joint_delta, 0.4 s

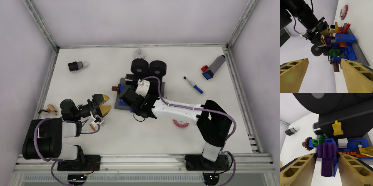R joints 60 102 72 -23 35 65, 302 33 139, 74 14 -66, -13 -93 -35, 46. L joints 3 81 9 67 69 92, 253 164 150, 41 -91 -5, -8 2 -100, 76. Camera -159 -4 966, 49 2 -87, 0 -100 -2

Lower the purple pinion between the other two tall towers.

R500504478544494498454 L500499501494496500499
